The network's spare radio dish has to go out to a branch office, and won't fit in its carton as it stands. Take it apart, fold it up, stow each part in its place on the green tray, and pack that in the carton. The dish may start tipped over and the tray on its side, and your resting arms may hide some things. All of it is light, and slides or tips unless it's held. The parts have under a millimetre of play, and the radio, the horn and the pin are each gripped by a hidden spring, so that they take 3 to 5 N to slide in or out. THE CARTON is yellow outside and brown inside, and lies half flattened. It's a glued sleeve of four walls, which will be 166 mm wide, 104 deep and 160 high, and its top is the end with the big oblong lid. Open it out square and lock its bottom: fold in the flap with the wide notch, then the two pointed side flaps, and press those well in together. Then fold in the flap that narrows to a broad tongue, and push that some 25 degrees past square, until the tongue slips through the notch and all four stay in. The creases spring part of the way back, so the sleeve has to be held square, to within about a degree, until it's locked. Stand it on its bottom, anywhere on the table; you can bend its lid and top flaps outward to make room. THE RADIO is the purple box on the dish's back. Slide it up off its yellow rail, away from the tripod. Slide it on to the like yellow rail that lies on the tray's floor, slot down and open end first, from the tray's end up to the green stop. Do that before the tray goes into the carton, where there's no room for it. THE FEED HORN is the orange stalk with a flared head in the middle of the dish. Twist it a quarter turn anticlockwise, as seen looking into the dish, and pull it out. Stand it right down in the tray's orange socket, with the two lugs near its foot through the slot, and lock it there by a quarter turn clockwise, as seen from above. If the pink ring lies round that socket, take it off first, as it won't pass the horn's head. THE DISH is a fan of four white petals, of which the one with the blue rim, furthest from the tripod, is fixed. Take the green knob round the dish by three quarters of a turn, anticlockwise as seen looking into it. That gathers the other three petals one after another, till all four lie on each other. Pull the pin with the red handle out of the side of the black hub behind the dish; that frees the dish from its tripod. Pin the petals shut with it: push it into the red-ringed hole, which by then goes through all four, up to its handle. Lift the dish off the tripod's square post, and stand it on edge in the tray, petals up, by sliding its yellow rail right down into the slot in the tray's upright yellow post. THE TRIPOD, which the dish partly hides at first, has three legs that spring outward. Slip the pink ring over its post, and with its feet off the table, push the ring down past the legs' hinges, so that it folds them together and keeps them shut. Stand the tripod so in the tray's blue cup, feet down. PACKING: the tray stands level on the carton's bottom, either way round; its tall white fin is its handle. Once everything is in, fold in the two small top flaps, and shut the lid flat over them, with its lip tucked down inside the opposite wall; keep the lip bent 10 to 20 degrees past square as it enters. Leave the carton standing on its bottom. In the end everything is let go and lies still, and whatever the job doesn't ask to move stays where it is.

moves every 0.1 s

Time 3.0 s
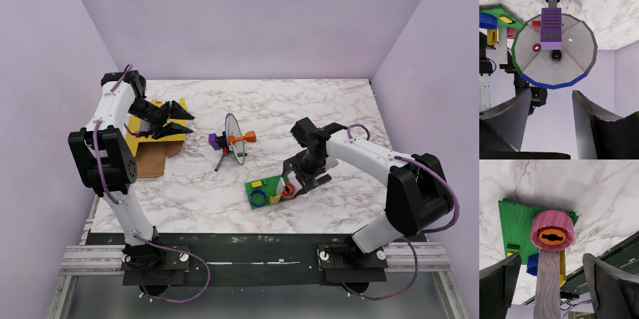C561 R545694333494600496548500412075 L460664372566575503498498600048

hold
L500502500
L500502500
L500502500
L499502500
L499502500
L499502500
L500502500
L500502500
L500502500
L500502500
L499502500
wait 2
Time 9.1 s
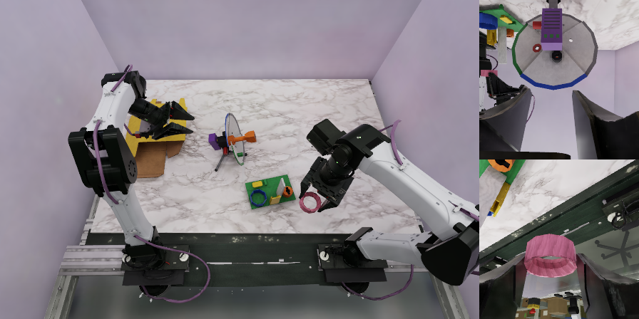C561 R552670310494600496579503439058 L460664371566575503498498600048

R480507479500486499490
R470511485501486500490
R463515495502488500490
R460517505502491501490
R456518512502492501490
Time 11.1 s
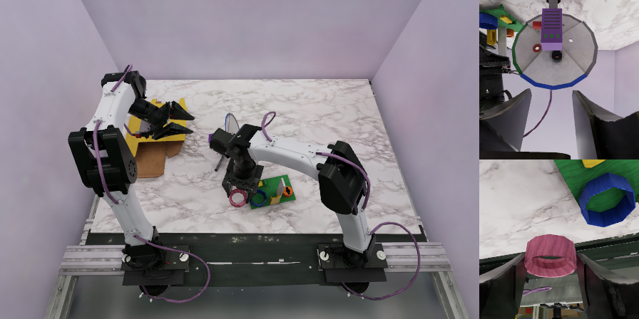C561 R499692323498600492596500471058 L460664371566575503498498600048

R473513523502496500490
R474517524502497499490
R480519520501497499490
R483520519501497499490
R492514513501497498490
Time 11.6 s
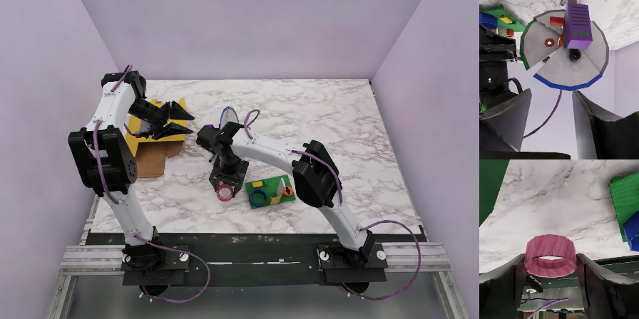C561 R488699329497600492596501473058 L460664371566575502498498600048

R495512511501497499490
R498511509
R499513509
R499515508
R499515508
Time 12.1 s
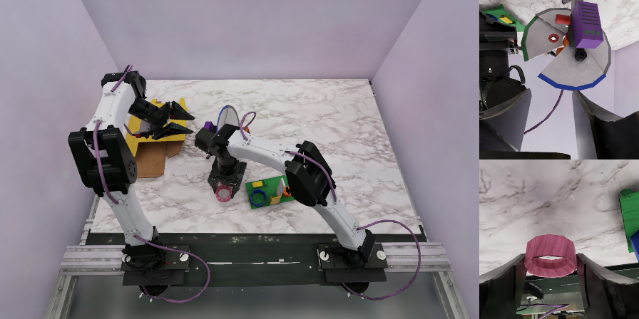C561 R487703330499600491596499473058 L460664371566575502498498600048

R499514507
R501515506
R502518506
R502519506
R502516506
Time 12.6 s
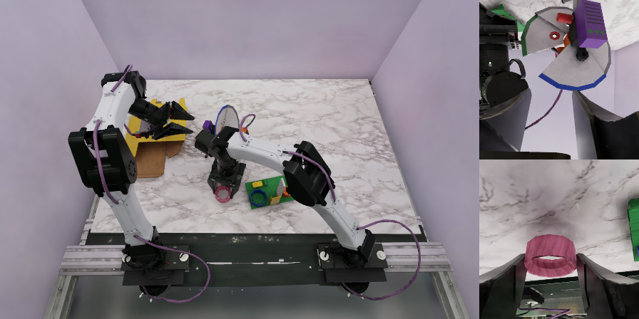C561 R487706331498600492596500473058 L460664371566575502498498600048

R502513505
R503509505
R503508504
R503508504
R503507504
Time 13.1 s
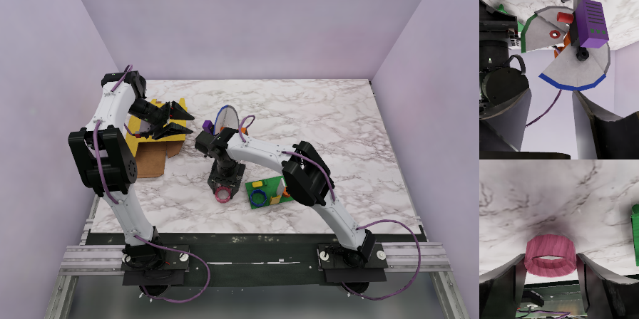C561 R487707331498600492597500474058 L460664371566575502498498600048

R503506504
R503505503
R502503503
R502501502
R501501502
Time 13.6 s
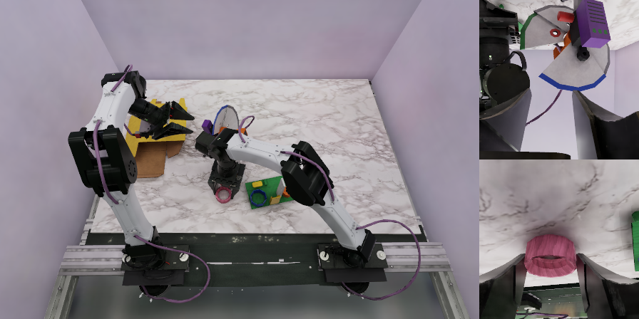C561 R487709331498600492597500476058 L460664371566575502498498600048

R501501502
R501501502
R501501502
R501501502
R501501502
R500500501
hold
R501500500500500500514
R502500499499501499512
R502491492499501499512
R501481484
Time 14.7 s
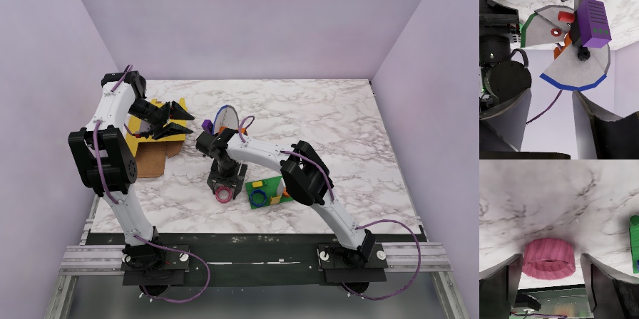C561 R488710331499600492597499476069 L460664371566575502498498600048

R499473482501500499500
R497466482503500499500
R497458490512499498460
R497452497521497498460
R496438511535495497463
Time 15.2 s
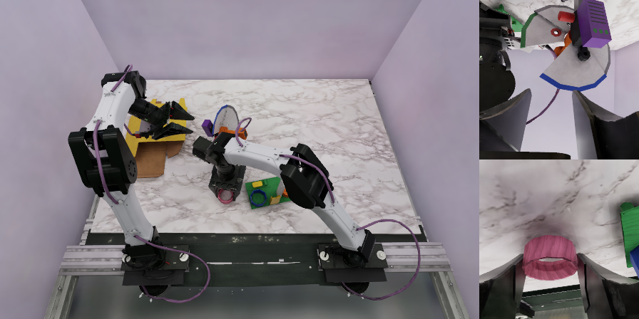C561 R489707329506600501598495479058 L460664371566575502498498600048

R496427522545493495465
R496419531551493493465
R496415537554494492465
R496409545556497492490
R498405550557499492490
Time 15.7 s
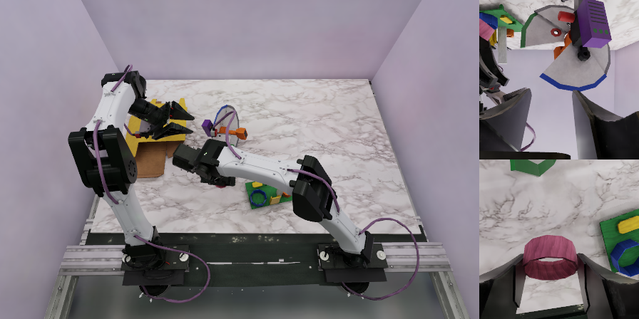C561 R485688339512583554599493488058 L460664371566575502498498600048

R496403554555502494490
R494408555553504494490
R492426556547507494490
R492445554541509493490
R494464547533509494490
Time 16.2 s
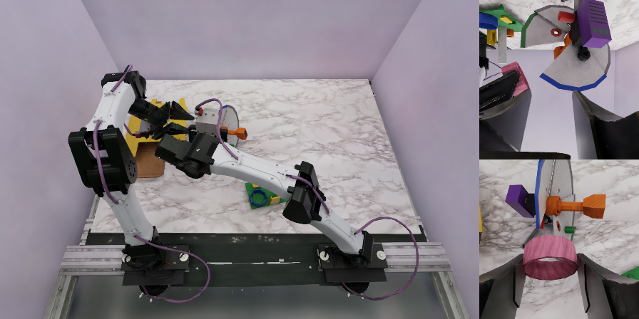C561 R480666359519543588598495481058 L460664371566575502498498600048

R497472542528509495490
R500476533522508498490
R498479525519507501490
R496486514514505503490
R496494507511503503490
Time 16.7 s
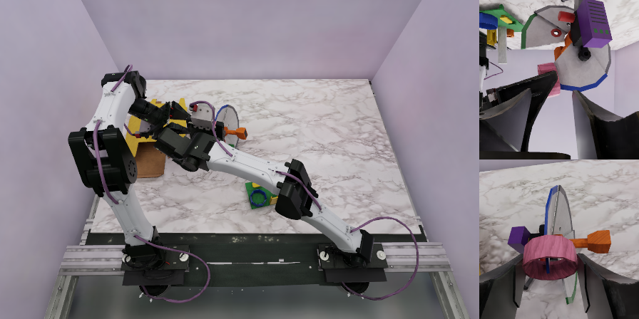C561 R480666371528525593596494473058 L460664371566575502498498600048

R497496502508502502490
R498493500506501502490
R497485498503499505490
R498486497501499504490
R498487497500498504490
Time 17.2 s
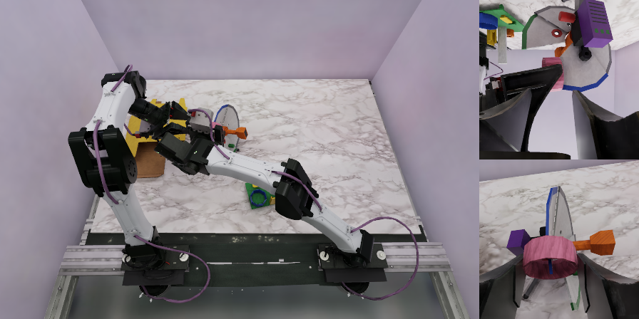C561 R480668372530518594595494470058 L460664371566575502498498600048

R498487496500498504490
R498487496500498504490
R498487497500499504490
R498487498500499504490
R499487498501500504490
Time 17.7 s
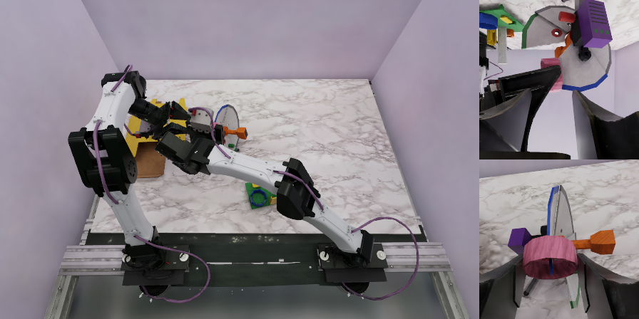C561 R480668371528520594596494472058 L460664371566575502498498600048

R500489499502500503490
R500490499502501503490
R501491500502501502490
R500495501
hold
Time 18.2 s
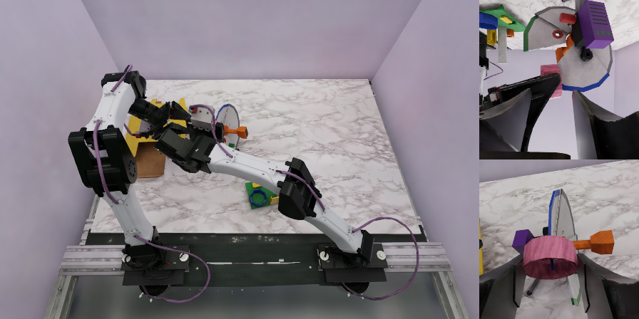C561 R480665371528520594596497472058 L460664371566575502498498600048

hold
hold
hold
hold
R501502500
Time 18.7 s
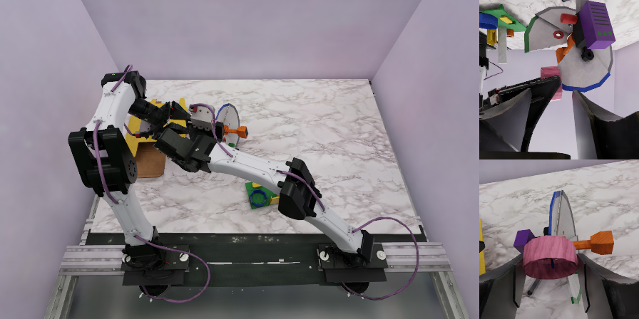C561 R480664371528520594596498472058 L460664371566575502498498600048

R501503500
R501503500
R503504494500501497490
R504505487499501496490
R502504482498500495490
R498507479498499495490
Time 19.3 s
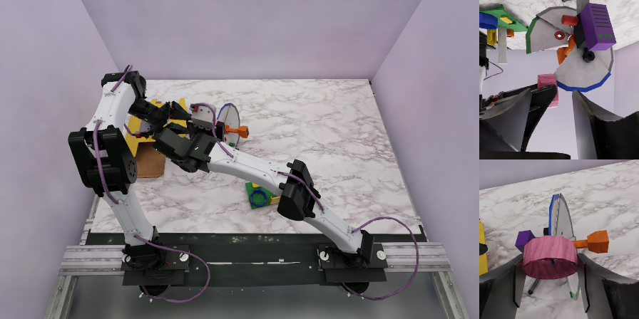C561 R480660369529519594596500471058 L460664371566575502498498600048

R498514479494497492490
R499518480491496491490
R507518478482492485490
R514519474474488481490
R521523467464483475490
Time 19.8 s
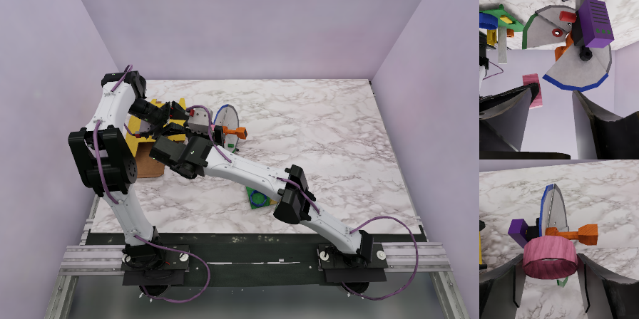C561 R481662363526526593596487476058 L460664371566575502498498600048

R527518461457479473490
R526512457455477475490
R524513456454475476490
R521524455454473476490
R519534454453472476490
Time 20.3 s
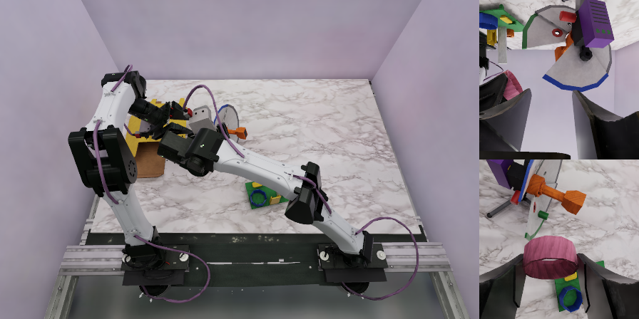C561 R488664351516559579591461511058 L460664371566575502498498600048

R516541454453471478490
R514541455453470481490
R510543454453469485490
R507543453453468488490
R503546453454469492490
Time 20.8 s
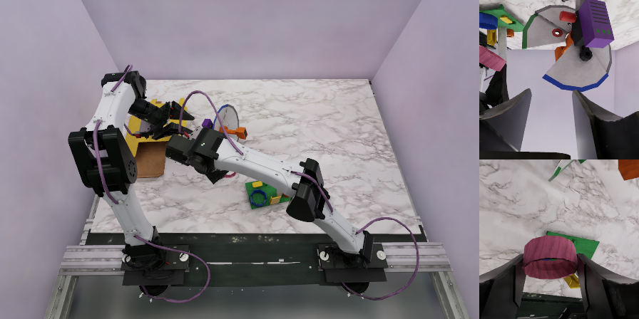C561 R492678339512587548572459556058 L460664371566575502498498600048

R501549454456471495490
R501556456458474496490
R500561459461477497490
R498559465466481498490
R497559469471485499490
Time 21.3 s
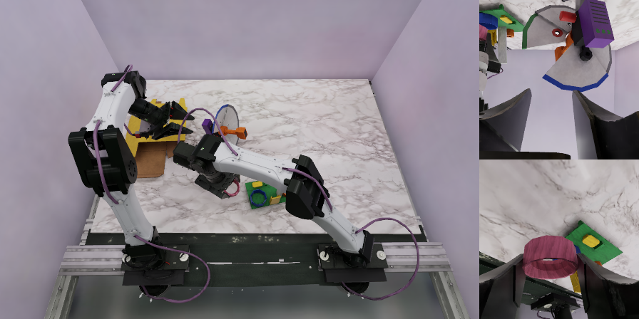C561 R493694329510598515552482583058 L460664371566575502498498600048

R497555476478489499490
R499550481483493499490
R499540485487496500490
R499535487489497500490
R502528488490498500490
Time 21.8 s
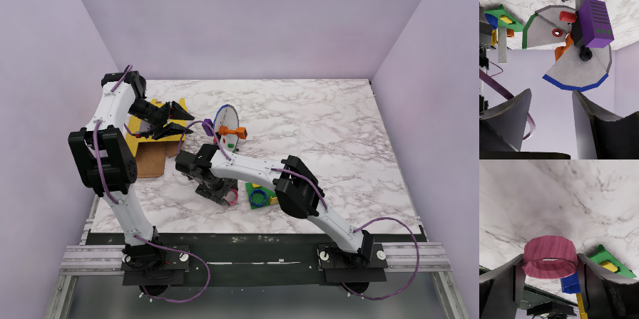C561 R491705326510599507547489588058 L460664371566575502498498600048

R503523488490498499490
R504520488490498499490
R504517488490499499490
R505517488490499498490
R506517487490499498490
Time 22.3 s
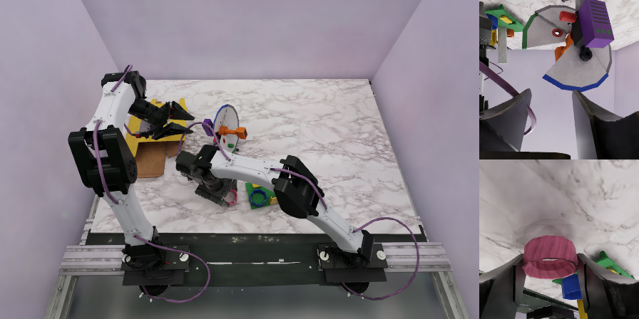C561 R491707326509599506546491588058 L460664371566575502498498600048

R506516488491499498490
R504511490493499498490
R500504493496499500490
R500503495
R500503495
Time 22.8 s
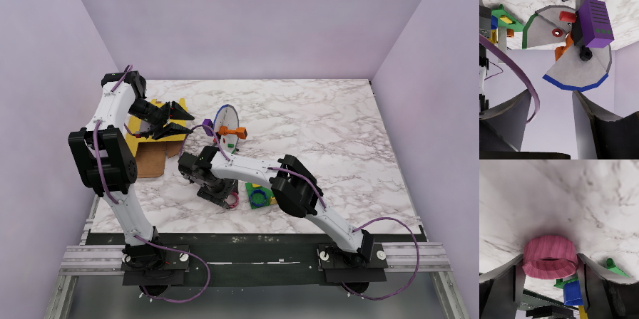C561 R492710325509600501545495589058 L460664371566575502498498600048

R501503497
R501502497
R501502497
R501502498
R501502498
R501502499
R500501500500500500490
R502500499499500499518
R505500498499500498518
R506488496499500497517
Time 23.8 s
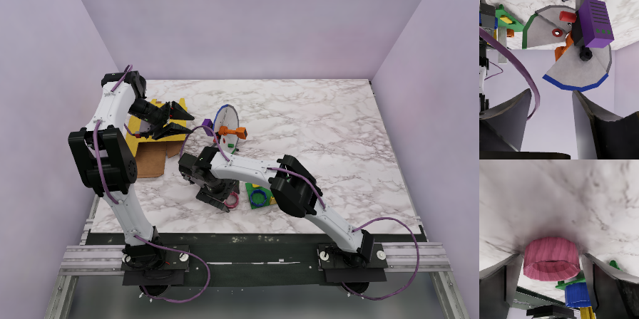C561 R492711324510600499545497589073 L460664371566575502498498600048

R507473498500500497500
R505466501503501498500
R499460506507502500500
R495453516519509502500
R495446523529514503500
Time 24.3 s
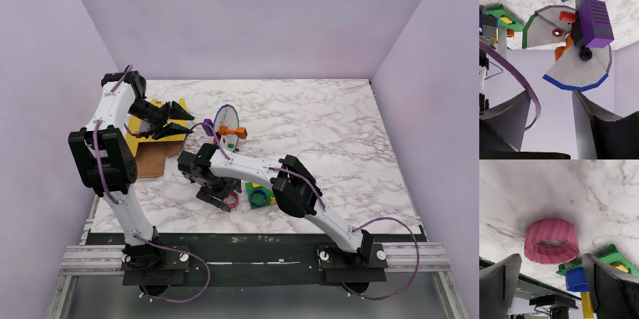C561 R494706324514599500548494587074 L460664371566575502498498600048

R497432532541521505500
R497414539549526509500
R496399544554529515460
R496394546556530518460
R497396547556531521460
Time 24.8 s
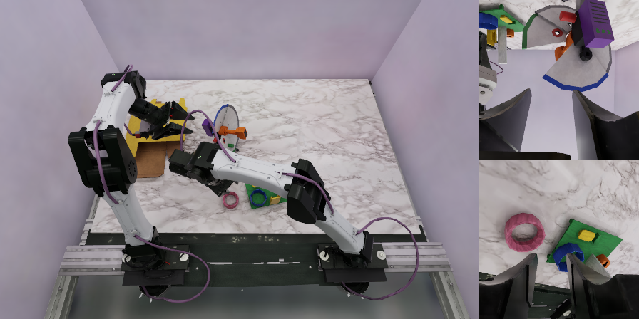C561 R492688332514591540569462561035 L460664371566575502498498600048

R498401547555531522485
R499405547554530524490
R499405548554530526500
R498407551554529529500
R497408552555529531500
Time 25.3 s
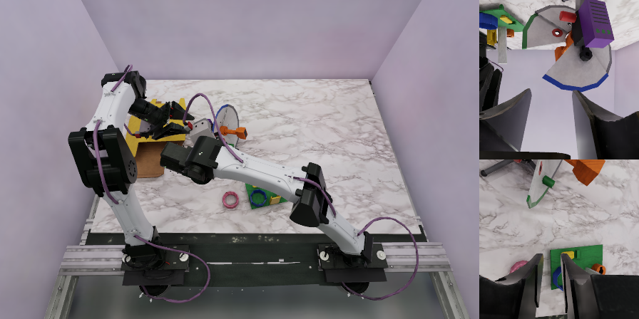C561 R489668345516564575590460514023 L460664371566575502498498600048

R493425554551527530500
R488440555548525530500
R487466555540522524500
R488484555535519519500
R490493551528516516500
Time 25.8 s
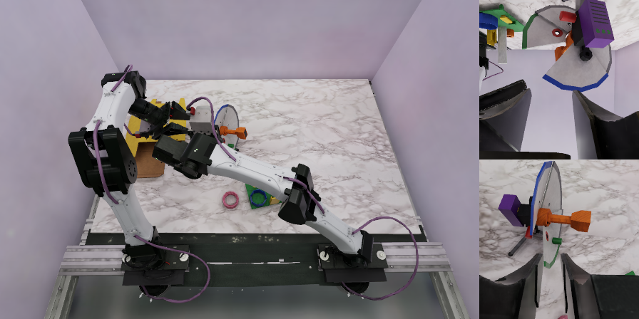C561 R482663361523536590597483482023 L460664371566575502498498600048

R492495545524512513500
R493491535520509511500
R493490527517507508500
R496479519514506507500
R500473514513505505500
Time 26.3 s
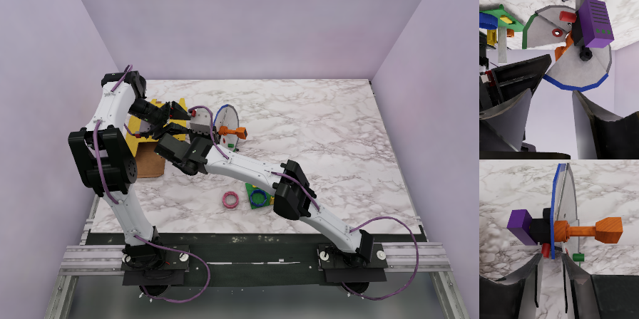C561 R478673369525529592597492476023 L460664371566575502498498600048

R504469510512505504500
R506464509512505504500
R508461508511506504500
R509460508511506504500
R509462507510505504500
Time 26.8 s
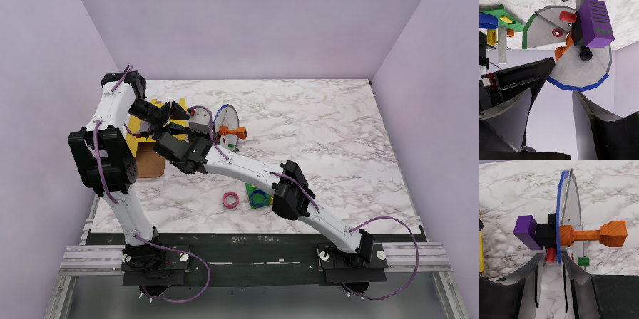C561 R477671371525527593597495475023 L460664371566575502498498600048

R510474505508505501500
R508482503505503501500
R505483501504502501500
R502486500
R501490499
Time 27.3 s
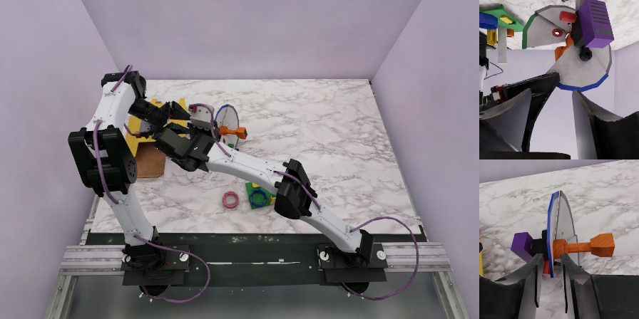C561 R480665372529520594596497471023 L460664371566575502498498600048

R499497499
R498503499
R498505499
R498505499
R498505499
R498504499
R498504500
R498504500
R498504500
R498504500
R499504500
R499504500
R498504500
R498506504501500500500
R498508508503501499500
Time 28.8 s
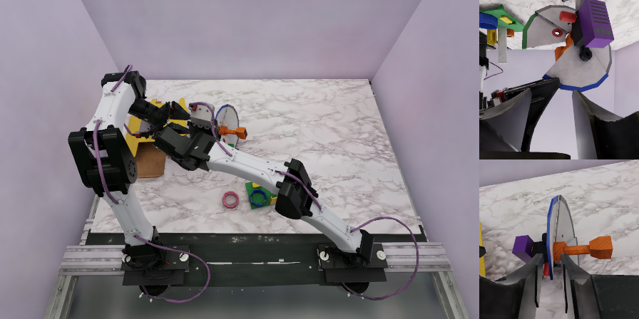C561 R479664373529519594596498471023 L460664371566575502498498600048

R500509514
R504506517
R506499519
R507492517502501502500
R505487512502501503500
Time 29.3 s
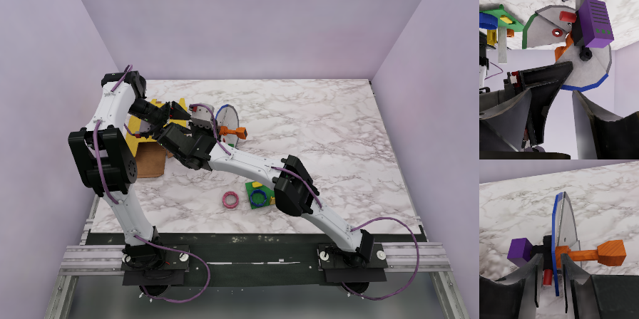C561 R480670378530518594595495470023 L460664371566575502498498600048

R504487508502500503500
R503487508502500503500
R504489509501500503500
R505489510501500503500
R505490508
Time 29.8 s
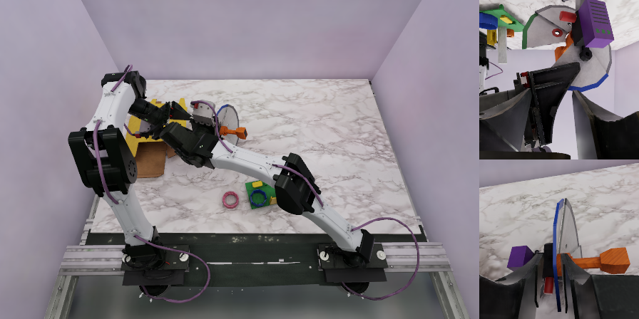C561 R481670381530517594595496470023 L460664371566575502498498600048

R504490505
R503489502
R502489500
R503489500
R503489500
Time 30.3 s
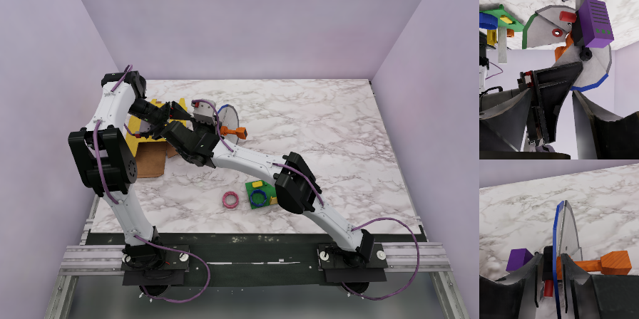C561 R481669381530517594595496470023 L460664371566575502498498600048

R503489500
R502492501
R501497501
R501502501
R500505500
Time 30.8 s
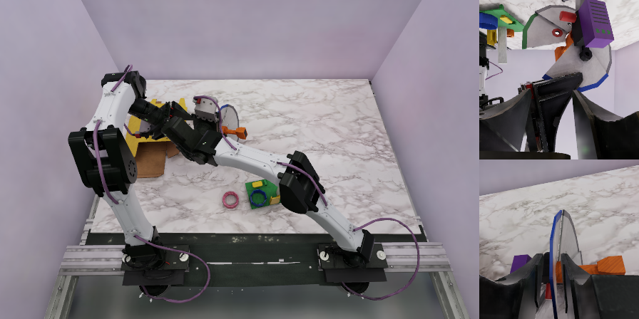C561 R481666382530517594595499470023 L460664371566575502498498600048

R500505500
R500505500
R500505500
R500505500
R500505500
R500505500
R500505500
R500505500
R500504500
R500504500
R500504500
R500504500
R500504500
R500504500
R500504500500500499477
R500504500500500499477
R500503500500500499486
R499502500
